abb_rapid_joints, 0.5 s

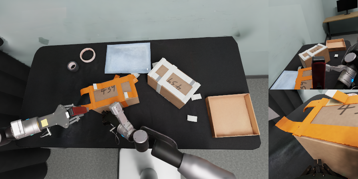R joints 29 7 -72 -81 55 9 -16, 402 226 71, 53 77 -36, 66 -64 -39, 0. L joints 1 105 31 -103 -74 -37 -48, 378 261 268, 38 -89 -25, -92 -33 -22, 28. Camera 288 -4 863, 28 9 -96, 2 -100 -8
T_ROB_R: MoveAbsJ [28.6,6.6,-71.7,-81.3,55.0,9.4,-16.1], vmax, fine, tool0;
T_ROB_R: g_MoveTo 0.0;
T_ROB_L: MoveAbsJ [0.7,104.9,31.2,-103.4,-74.3,-36.5,-48.4], vmax, fine, tool0;
T_ROB_L: g_MoveTo 27.8;

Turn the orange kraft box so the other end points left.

T_ROB_R: MoveAbsJ [28.8,5.3,-71.2,-80.1,55.2,9.6,-17.0], vmax, fine, tool0;
T_ROB_L: g_MoveTo 0.0;
